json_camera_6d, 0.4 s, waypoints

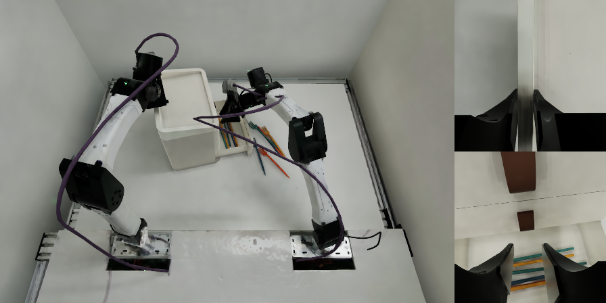R -18 -140 1048, -92 29 25, -12 -85 51, 32. L -240 -170 890, -18 -25 95, 97 -21 13, 15. Camera 950, 0 -50 -87
{"right": {"position": [-0.018, -0.140, 1.048], "rotation": [-0.361, -0.441, -0.822, -0.124, -0.850, 0.511], "gripper": 0.032}, "left": {"position": [-0.240, -0.170, 0.890], "rotation": [-0.171, -0.945, -0.279, 0.969, -0.213, 0.128], "gripper": 0.015}}

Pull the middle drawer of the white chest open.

{"right": {"position": [-0.050, -0.137, 1.038], "rotation": [-0.344, -0.446, -0.826, -0.141, -0.845, 0.515], "gripper": 0.032}, "left": {"position": [-0.239, -0.168, 0.896], "rotation": [-0.174, -0.951, -0.257, 0.968, -0.213, 0.131], "gripper": 0.000}}
